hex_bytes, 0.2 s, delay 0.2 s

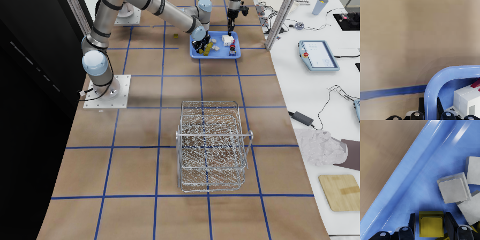R 129 969 1088, -1 100 -2, 82 2 57, 41. L 343 967 1249, -1 96 -26, -2 -26 -96, 16. Camera 988, -1 87 49, 100 1 0

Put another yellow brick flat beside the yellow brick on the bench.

7F98097F1800800800CE1800800800800800800FEB
